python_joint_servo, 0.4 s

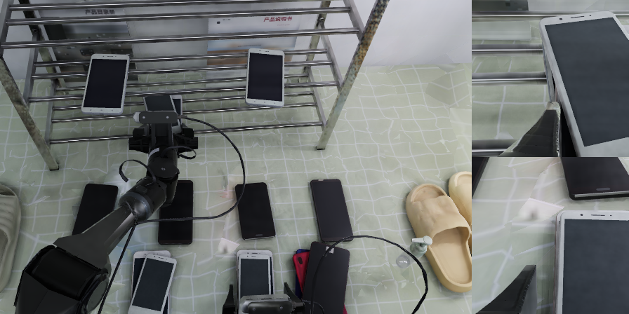R joints 81 108 -23 88 -64 -10, 227 -118 37, 89 -5 -46, -5 -100 1, 99. L joints -31 134 -103 -92 -26 77, 592 53 94, 89 -2 -45, -4 -100 -2, 77. Camera -2 5 903, 53 -11 -84, -10 -99 6
right.servo_j([1.408, 1.884, -0.400, 1.532, -1.120, -0.180])
right.gripper.move(0.099)
left.servo_j([-0.532, 2.341, -1.798, -1.600, -0.456, 1.337])
left.gripper.move(0.077)

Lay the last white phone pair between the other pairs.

right.servo_j([1.126, 1.570, -0.381, 1.301, -0.943, -0.437])
right.gripper.move(0.101)
left.servo_j([-0.527, 2.336, -1.803, -1.616, -0.448, 1.350])
left.gripper.move(0.061)
